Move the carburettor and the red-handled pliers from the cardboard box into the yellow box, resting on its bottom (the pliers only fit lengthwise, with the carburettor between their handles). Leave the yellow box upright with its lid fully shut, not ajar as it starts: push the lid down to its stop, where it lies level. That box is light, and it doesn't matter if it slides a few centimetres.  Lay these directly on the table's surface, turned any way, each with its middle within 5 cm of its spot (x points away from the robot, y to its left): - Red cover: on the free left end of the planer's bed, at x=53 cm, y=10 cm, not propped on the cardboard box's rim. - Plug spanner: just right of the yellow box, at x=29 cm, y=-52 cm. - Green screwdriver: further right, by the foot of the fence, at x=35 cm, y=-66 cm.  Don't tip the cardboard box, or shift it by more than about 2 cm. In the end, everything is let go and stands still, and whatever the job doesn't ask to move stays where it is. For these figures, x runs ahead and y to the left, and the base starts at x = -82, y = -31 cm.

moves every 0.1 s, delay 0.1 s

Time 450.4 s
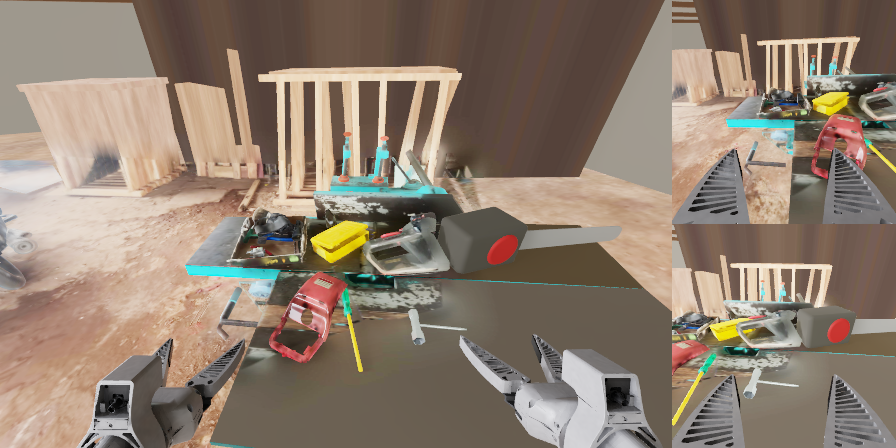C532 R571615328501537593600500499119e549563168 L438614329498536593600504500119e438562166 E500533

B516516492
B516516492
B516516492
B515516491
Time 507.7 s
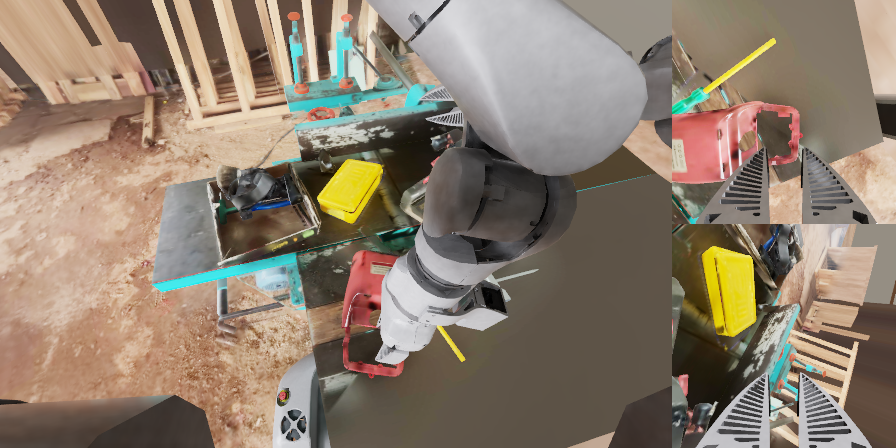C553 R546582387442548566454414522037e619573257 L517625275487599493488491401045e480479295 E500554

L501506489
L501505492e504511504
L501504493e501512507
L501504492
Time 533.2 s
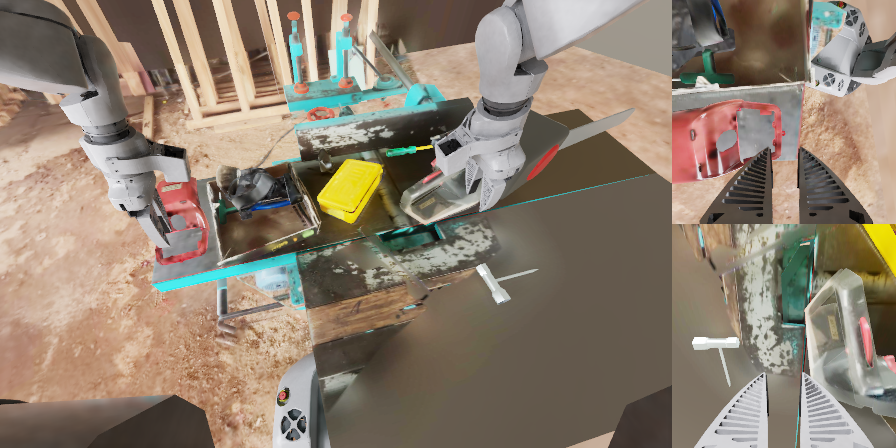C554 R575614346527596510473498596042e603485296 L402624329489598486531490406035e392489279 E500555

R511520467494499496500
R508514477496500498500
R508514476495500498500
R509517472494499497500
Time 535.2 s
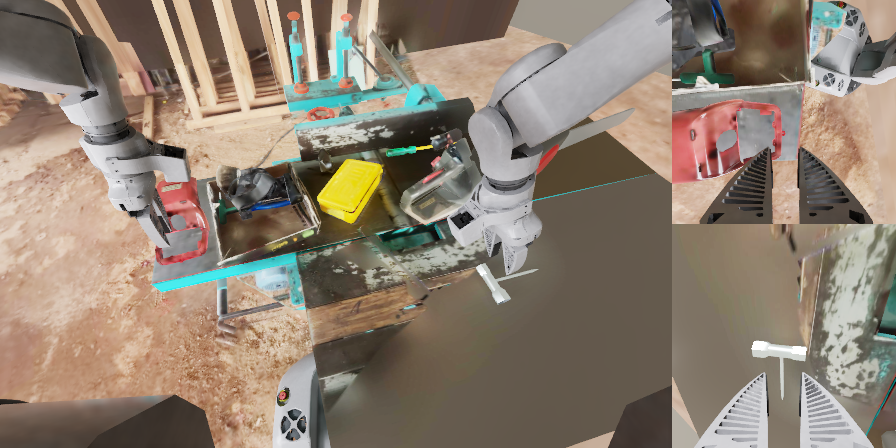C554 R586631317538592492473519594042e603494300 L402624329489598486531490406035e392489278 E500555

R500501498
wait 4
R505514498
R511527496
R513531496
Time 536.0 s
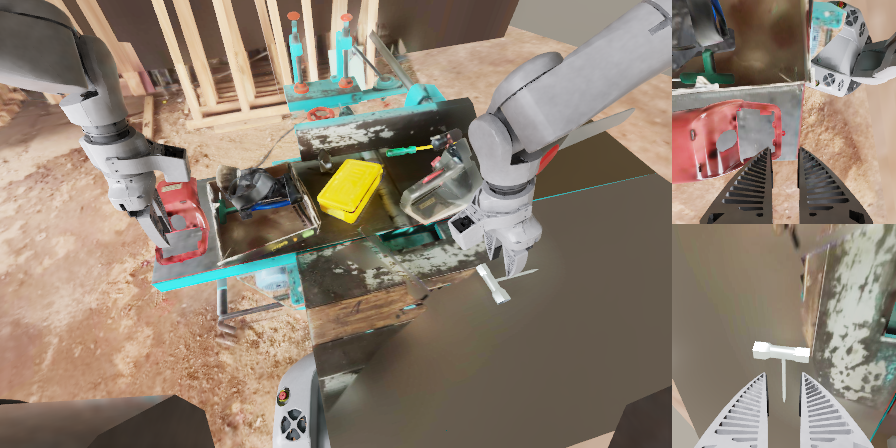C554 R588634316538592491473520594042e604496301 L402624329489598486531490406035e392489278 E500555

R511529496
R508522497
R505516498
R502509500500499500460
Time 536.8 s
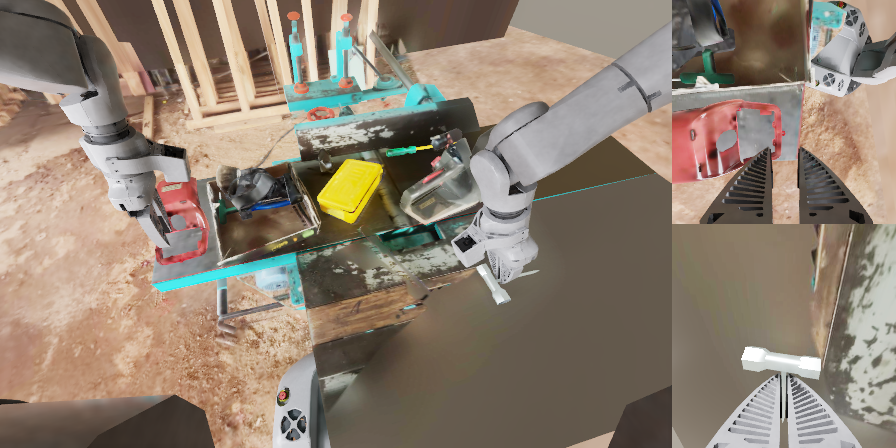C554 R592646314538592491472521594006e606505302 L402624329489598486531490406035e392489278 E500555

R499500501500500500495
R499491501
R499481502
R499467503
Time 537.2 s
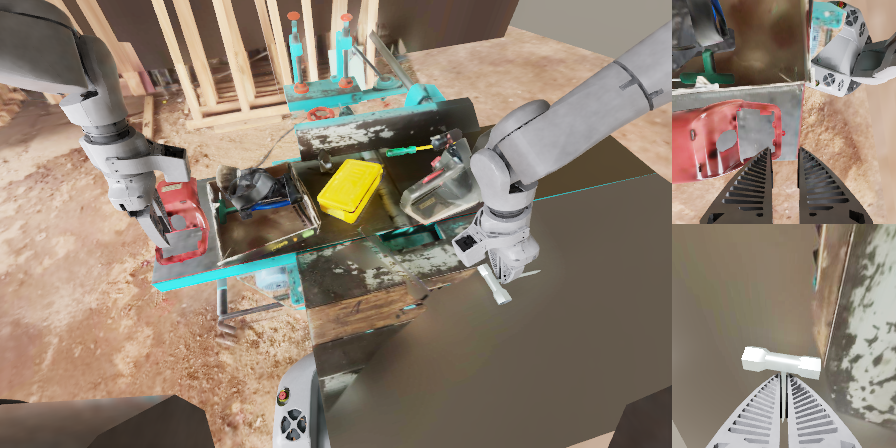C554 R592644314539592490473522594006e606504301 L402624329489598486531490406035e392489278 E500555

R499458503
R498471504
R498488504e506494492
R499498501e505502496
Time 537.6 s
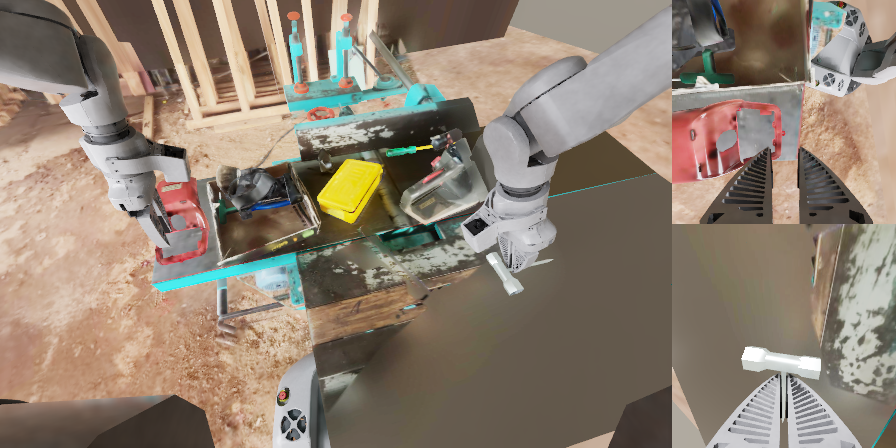C554 R592633314539592490473521594006e607495297 L402624329489598486531490406035e392489278 E500555

R499499502
hold
R499499502
R499499502
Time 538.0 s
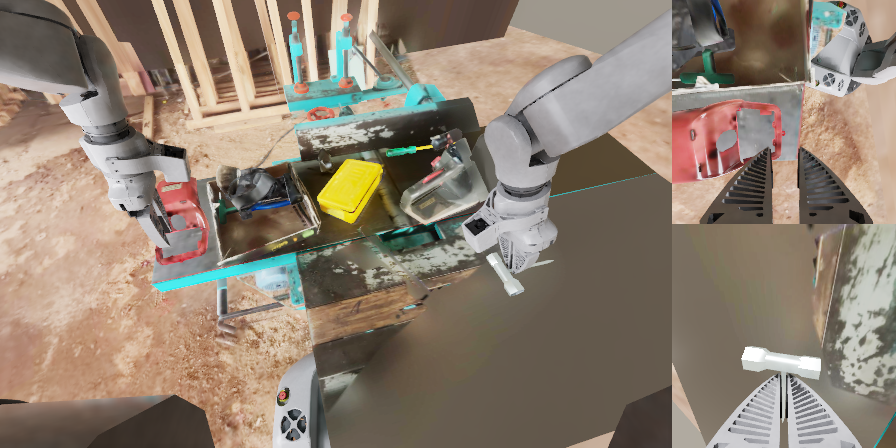C554 R592632314538592490473521594006e608496297 L402624329489598486531490406035e392489278 E500555

hold
hold
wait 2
R494490511500496500495
R488480523500493500495
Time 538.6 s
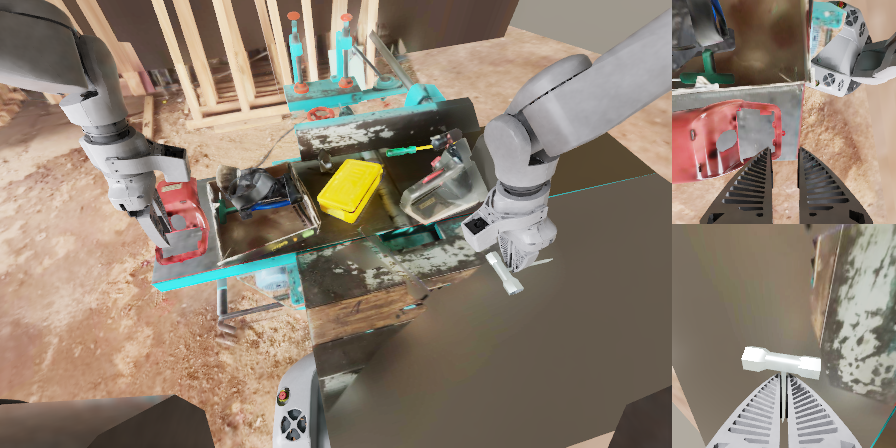C554 R592632315539592491472521594006e608495297 L402624329489598486531490406035e392489278 E500555

R481470538501489501495
R479465544501487501495
R477463546501486500495
R476464547501486500495
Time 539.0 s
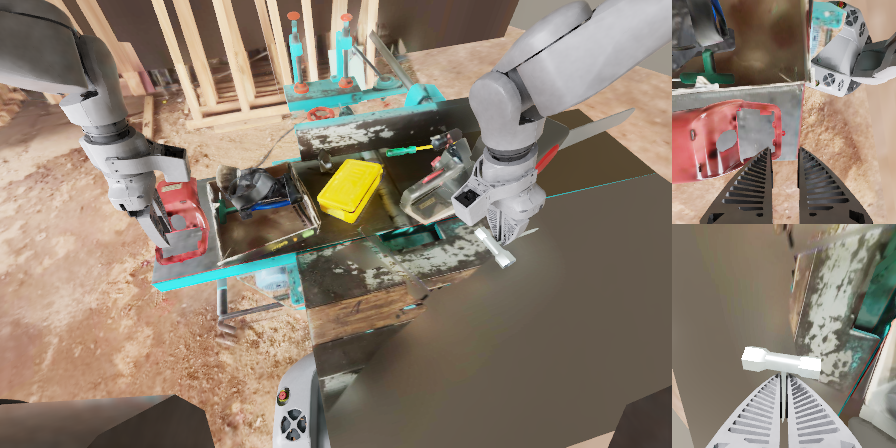C554 R584621328539592496458521588006e603487298 L402624329489598486531490406035e392489279 E500555

R479473542501487500495e486488503
R482481536501489500495
R484485531500490500495
R489491520500493500495
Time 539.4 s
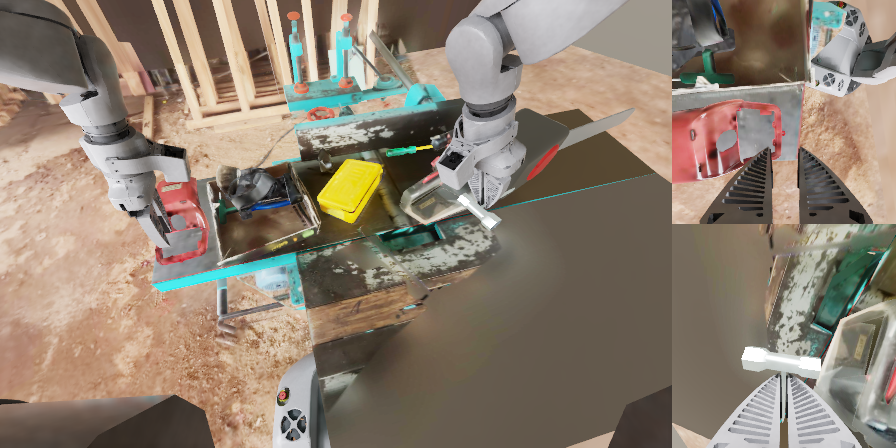C554 R576610343539592504444520580006e597483299 L402624329489598486531490406035e392489279 E500555

R488495521500493500495
R485496527499490500495e482496508
R482495533499489500495e479496509
R488497522500493500495
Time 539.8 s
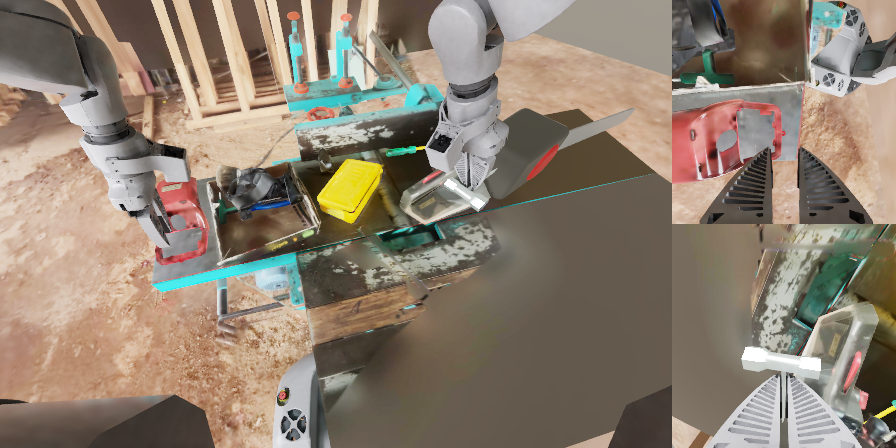C554 R570608353538592509435520573006e592482301 L402624329489598486531490406035e392489279 E500555

R488499521500492500495
R484500528500490500495
R481501533499489500495
R488502521499492500495e484502508
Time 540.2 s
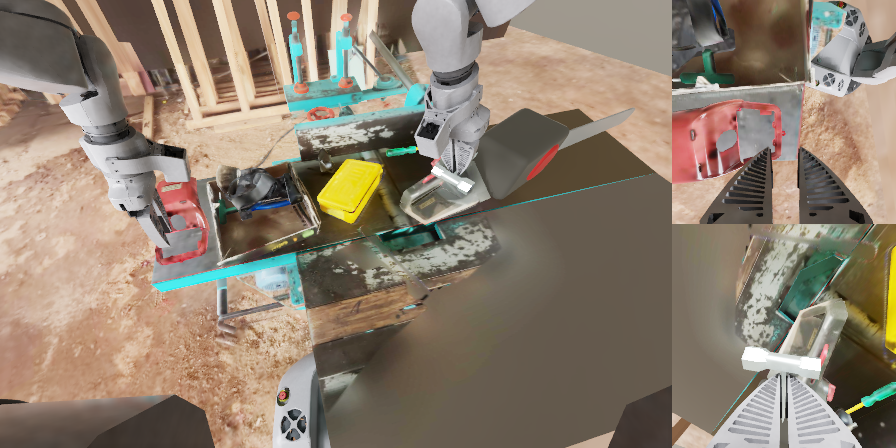C554 R564607364537592514426520565006e587483304 L402624329489598486531490406035e392489279 E500555

R488502520499492500495e484501507
R485500527500491500495
R481500534500489500495
R487502521499492500495
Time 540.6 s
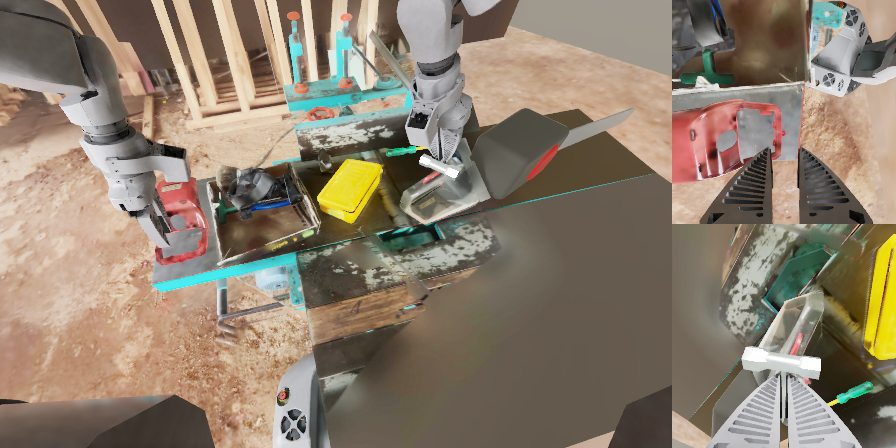C554 R558607374535592518419520555006e581485307 L402624329489598486531490406035e392489279 E500555

R488505520499492500495
R485506527500490500495
R481508532500489500495e482517512
R487507519499493500495e485511508
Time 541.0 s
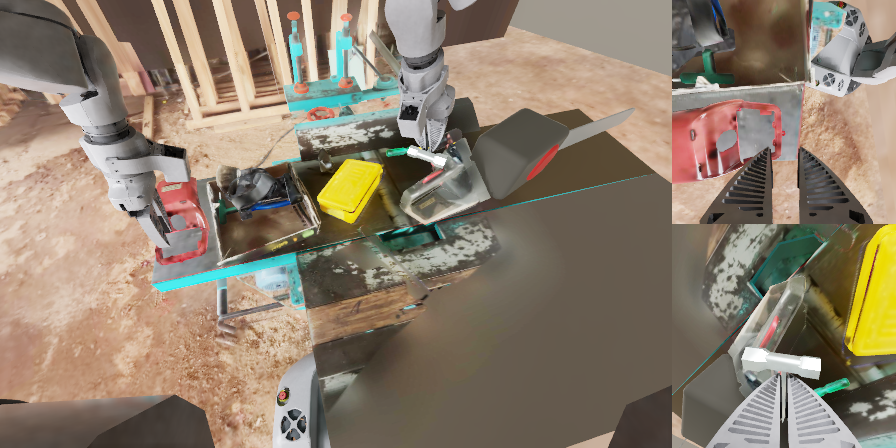C554 R553608385533592522413520545006e577491311 L402624329489598486531490406035e392489279 E500555

R491516515499494500495
R491525518500493500495
R489531520499492499495
R493521511499495499495
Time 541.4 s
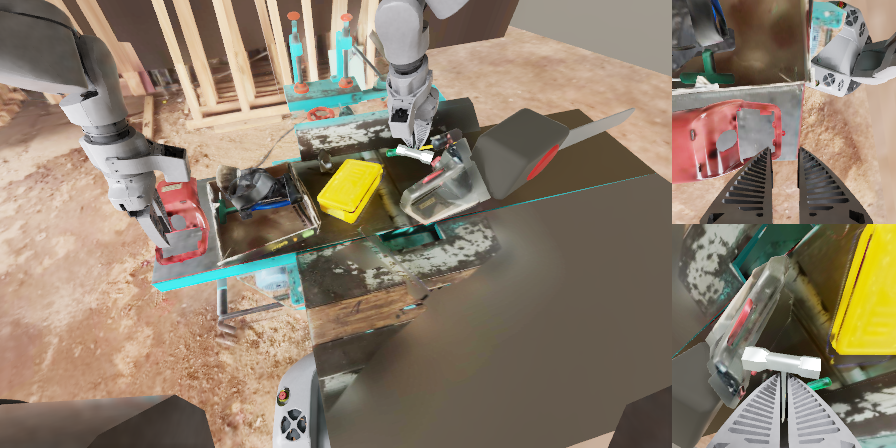C554 R548614393530592526409520536006e572497314 L402624329489598486531490406035e392489279 E500555

R496525505
R497532504499498500495
R498535503
R501536501
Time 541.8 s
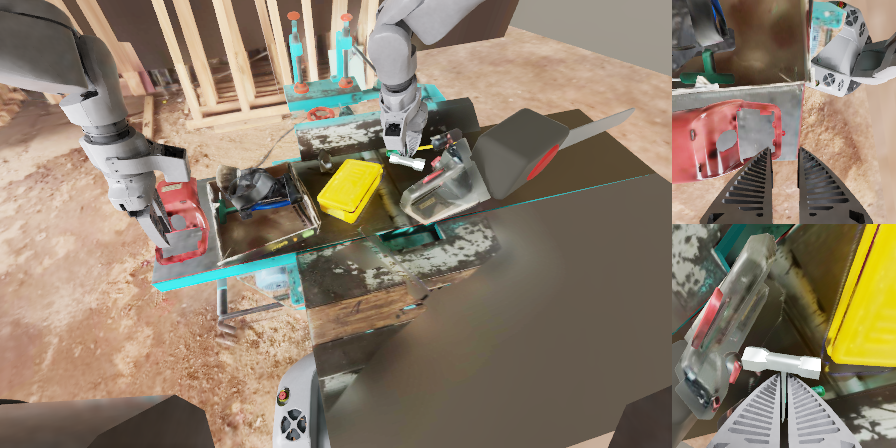C554 R545624396529592526408520533006e569506317 L402624329489598486531490406035e392489279 E500555

R502538499
R502529498
R503526499e502521501
R505528501e503523501
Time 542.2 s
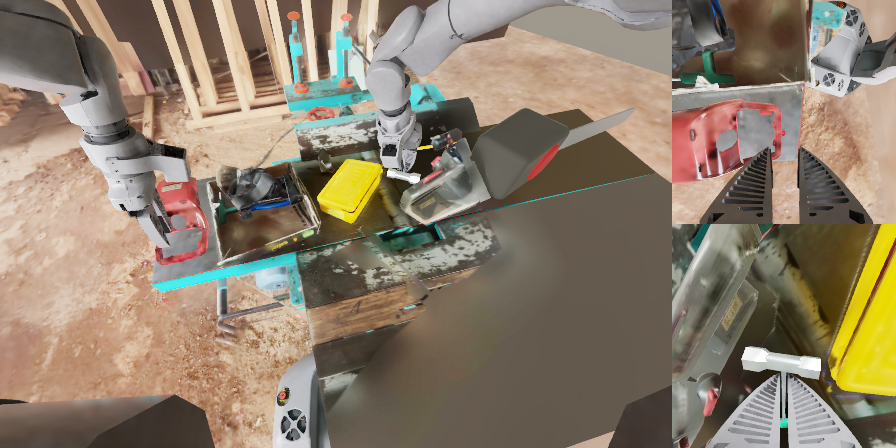C554 R545636396529592526407521531006e567515318 L402624329489598486531490406035e392489279 E500555

R505527499
R504521499
R503510501501500500532
R502504500501500500532
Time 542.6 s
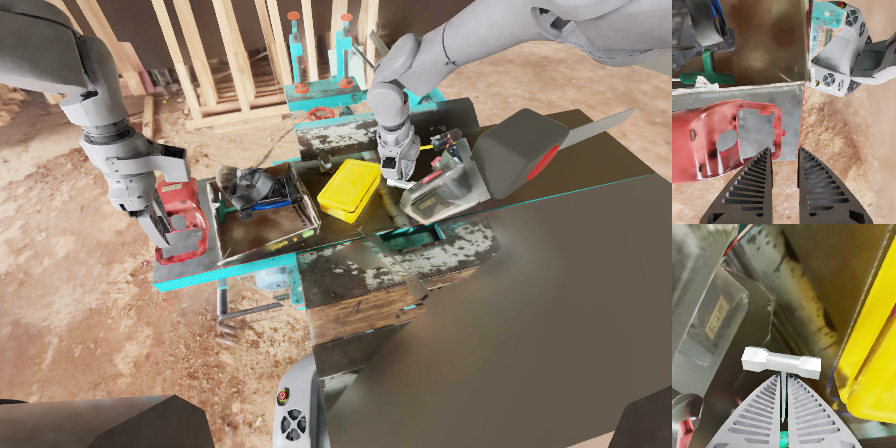C554 R547645396529592526407521532009e567522319 L402624329489598486531490406035e392489279 E500555

R501501500500500500524
R502499501
R502499501
hold
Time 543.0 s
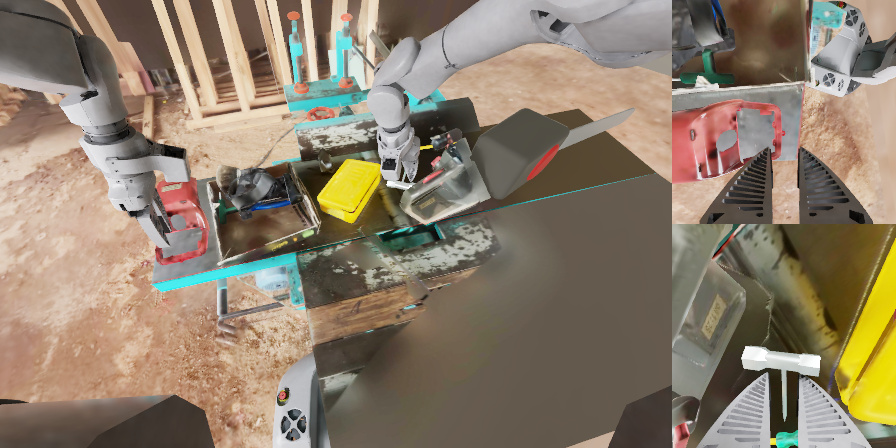C554 R547645397529592526407520532035e568522319 L402624329489598486531490406035e392489279 E500555

hold
R500491500
R500482500
R497469500
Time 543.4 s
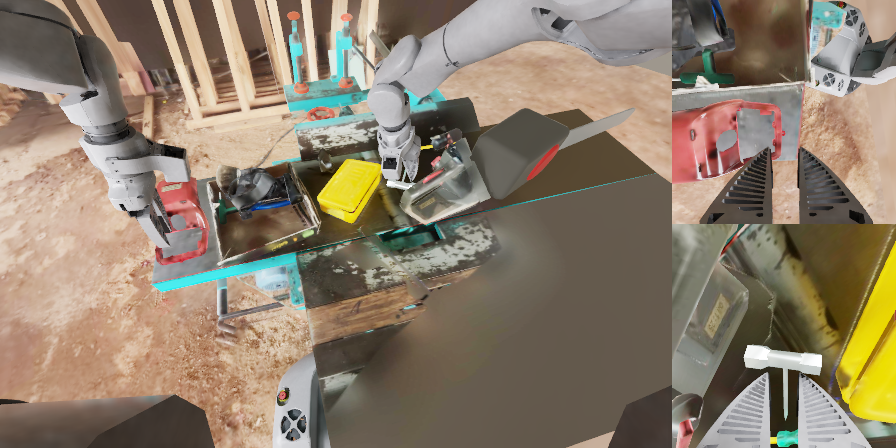C554 R547644397530592526407521532035e568520319 L402624329489598486531490406035e392489279 E500555

R493461500
R493453501
R496450501
R498447501e511473494
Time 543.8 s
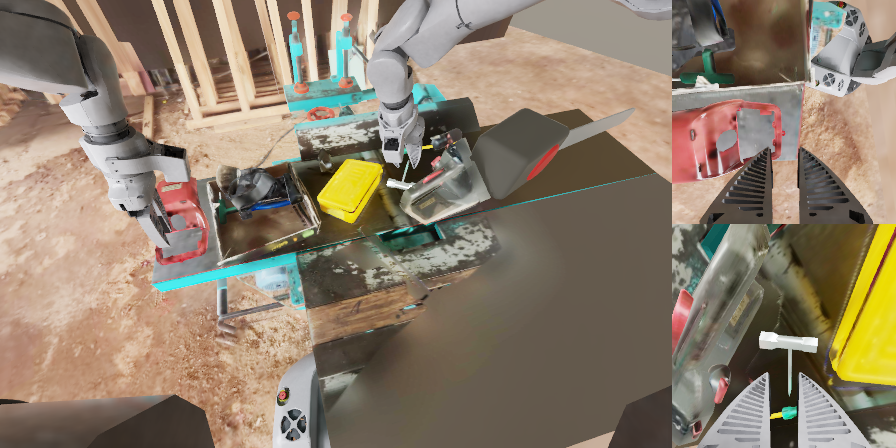C554 R546629396530592526408521532035e569511318 L402624329489598486531490406035e392489279 E500555

R498447501e510474493
R501467501
R498486501
R497498499
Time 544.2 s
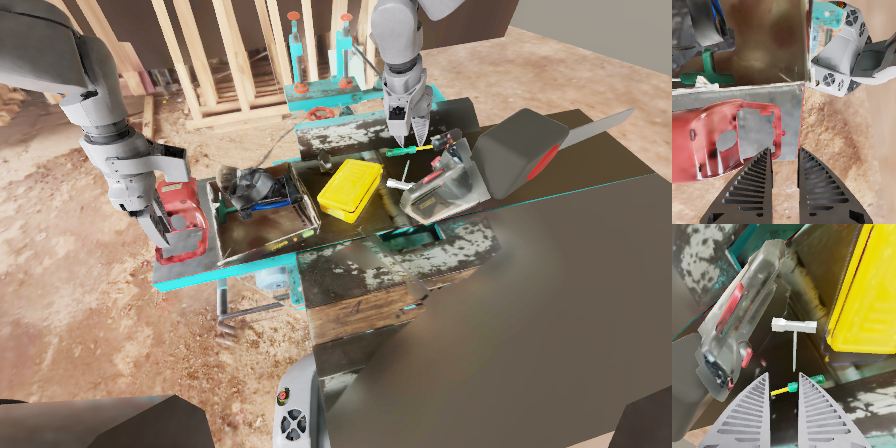C554 R546614397530592526408521532035e572503316 L402624329489598486531490406035e392489279 E500555

R497499499
R497499499
R497499499
hold
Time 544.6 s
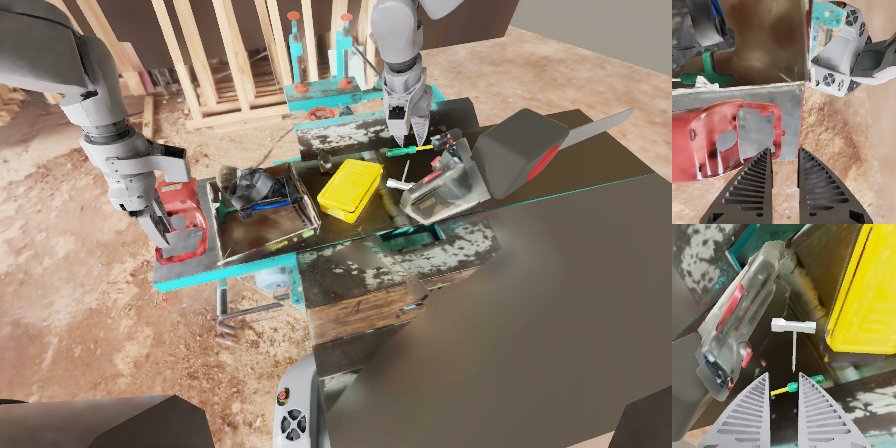C554 R546614397530592526408521532035e572503316 L402624329489598486531490406035e392489279 E500555

hold
hold
hold
hold
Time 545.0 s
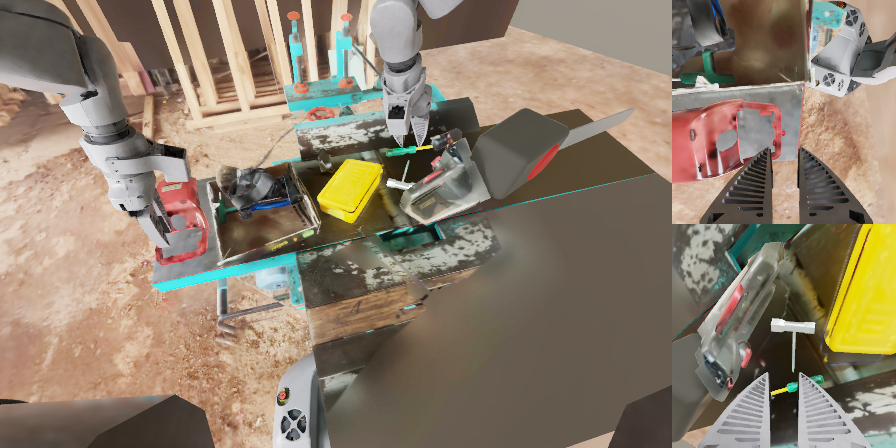C554 R546613396529592526407521532035e572503316 L402624329489598486531490406035e392489279 E500555

hold
hold
hold
hold
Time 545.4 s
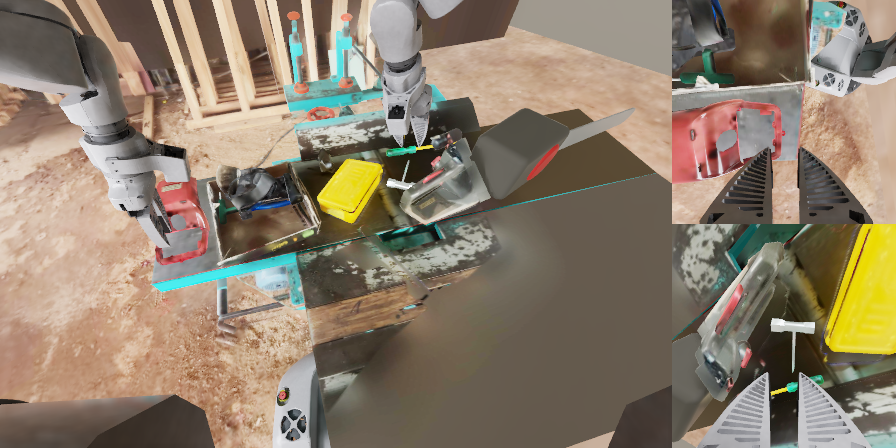C554 R546613396529592526407521532035e572503316 L402624329489598486531490406035e392489279 E500555

hold
hold
hold
hold
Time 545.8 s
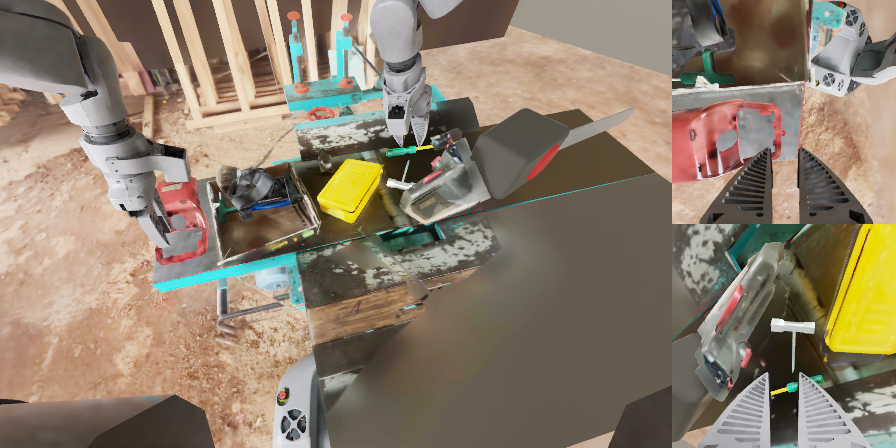C554 R546613396529592526407520532035e572503316 L402624329489598486531490406035e392489279 E500555

done
